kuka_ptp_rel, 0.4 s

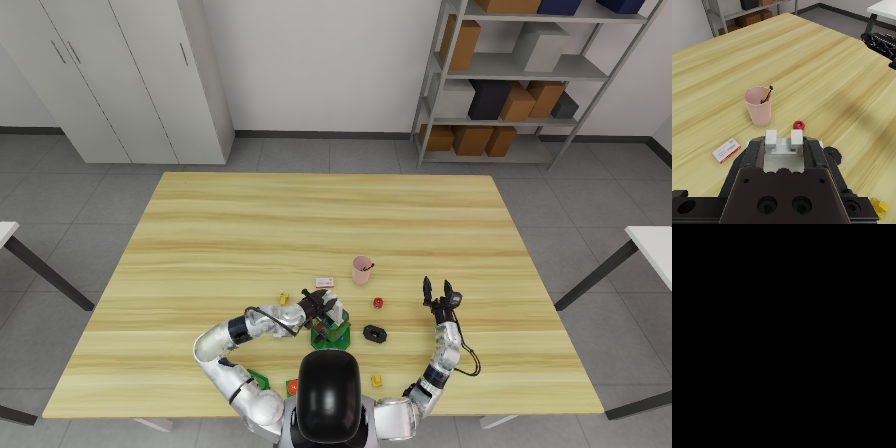R joints -21 -29 -41 -5 39 41 21, 375 -322 262, 100 1 8, -4 94 34, 66. L joints -90 68 -54 -27 54 -40 -37, 301 1 301, 64 -59 -49, -68 -73 0, 32. Camera -130 5 1116, 65 -2 -76, 0 -100 3

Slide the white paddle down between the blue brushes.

R: GRIP(66.1)
L: PTP_REL {A1 1.75, A2 -0.08, A3 -0.33, A4 -0.73, A5 2.00, A6 0.94, A7 0.58}
L: GRIP(0.0)
